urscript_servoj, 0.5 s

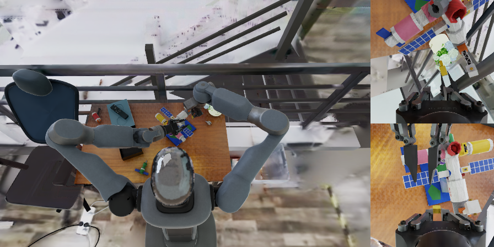R joints 60 54 -86 95 29 -19 -68, 504 -98 250, 14 11 -98, 84 51 17, 15. L joints 108 51 -64 -130 101 8 19, 444 -57 280, 51 -75 -42, 84 33 44, 26. Camera -157 -35 1370, 48 -1 -88, -2 -100 0
servoj([1.0557, 0.9485, -1.5061, 1.6666, 0.5034, -0.3392, -1.1837]) # right
rq_move(217) # right
servoj([1.8868, 0.8943, -1.1095, -2.2637, 1.7608, 0.1346, 0.3278]) # left
rq_move(191) # left

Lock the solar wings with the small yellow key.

servoj([1.0006, 1.2422, -1.4843, 1.4007, 0.5307, -0.2539, -1.3053]) # right
rq_move(255) # right
servoj([1.5959, 0.7768, -0.9754, -2.3797, 1.7942, -0.0488, 0.2106]) # left
rq_move(188) # left
